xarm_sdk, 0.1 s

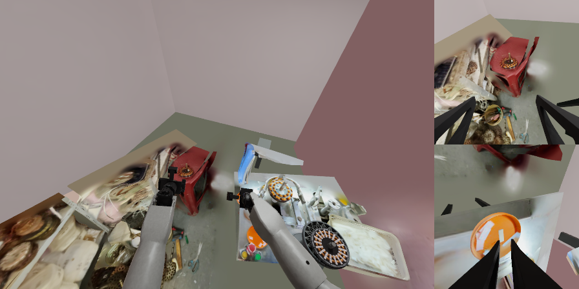R 565 -102 39, 50 -1 -86, 86 -12 50, 16. L 608 297 144, 79 10 -60, 0 -99 -16, 89. Base. Camera 158 59 868, 72 0 -70, 0 -100 0
right.set_servo_cartesian([564.6, -101.7, 39.4, 149.8, -3.1, 83.6])
right.set_gripper_position(152)
left.set_servo_cartesian([608.0, 296.8, 144.3, -165.1, -51.5, -11.9])
left.set_gripper_position(844)
base.move(0.0, 0.0, 0.0)

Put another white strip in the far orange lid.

right.set_servo_cartesian([545.9, -99.2, 77.7, 149.7, -4.3, 84.0])
right.set_gripper_position(146)
